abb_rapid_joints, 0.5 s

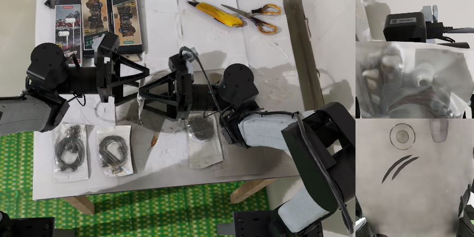R joints 28 102 34 67 -62 91, 262 -4 181, 0 100 -1, -2 -1 -100, 69. L joints -25 108 42 64 65 -87, 301 4 178, 0 -100 -1, -2 -1 100, 90. Camera 2 -5 849, 31 -9 -95, -3 -100 8
T_ROB_R: MoveAbsJ [27.9,102.2,34.0,67.3,-62.1,90.7], vmax, fine, tool0;
T_ROB_R: g_MoveTo 69.0;
T_ROB_L: MoveAbsJ [-24.6,108.0,42.4,63.9,65.4,-87.0], vmax, fine, tool0;
T_ROB_L: g_MoveTo 89.9;

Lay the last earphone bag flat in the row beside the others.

T_ROB_R: MoveAbsJ [27.9,102.2,34.1,67.3,-62.2,90.7], vmax, fine, tool0;
T_ROB_R: g_MoveTo 64.5;
T_ROB_L: MoveAbsJ [-24.8,108.3,42.3,64.8,65.0,-87.4], vmax, fine, tool0;
T_ROB_L: g_MoveTo 74.9;
